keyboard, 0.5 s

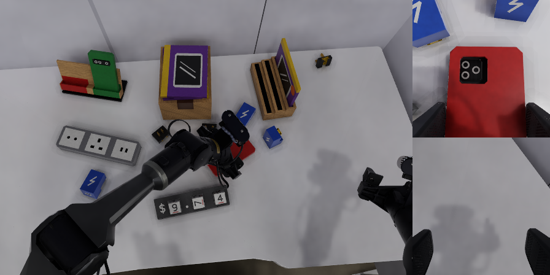R 357 614 155, 23 72 66, 95 0 -33, 79. L 58 769 268, 41 87 28, 57 -1 -82, 65. Camera 799, 0 93 37, 100 0 0

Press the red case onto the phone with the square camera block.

L> f6 w1 x12
